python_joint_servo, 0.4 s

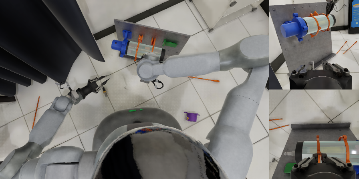R joints 30 61 -83 114 -38 -22 -78, 467 -90 357, 48 -14 -86, 29 96 0, 9. L joints 72 -39 -4 -85 -27 -25 31, 396 168 243, 55 -79 -28, -84 -54 -11, 23. Camera 123 19 1268, 18 -1 -98, -6 -100 0
right.servo_j([0.528, 1.059, -1.451, 1.982, -0.670, -0.387, -1.369])
right.gripper.move(0.009)
left.servo_j([1.257, -0.684, -0.073, -1.488, -0.478, -0.444, 0.548])
left.gripper.move(0.023)

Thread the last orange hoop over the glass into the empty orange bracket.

right.servo_j([0.583, 1.090, -1.472, 1.939, -0.549, -0.353, -1.322])
right.gripper.move(0.000)
